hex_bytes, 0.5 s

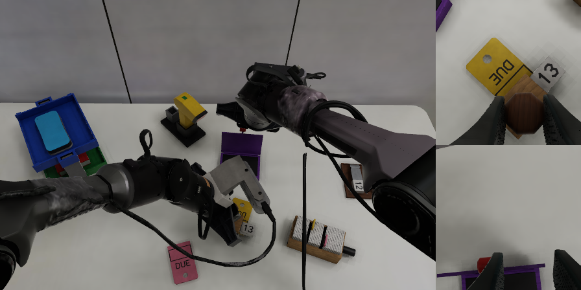R 86 568 483, 9 87 49, 98 0 -18, 32. L 23 607 295, 44 88 20, 43 -1 -90, 24. Camera 688, 0 80 59, 100 0 0

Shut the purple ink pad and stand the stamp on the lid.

7436C975C86A807762AEE6347C55B385A7FE767FFF
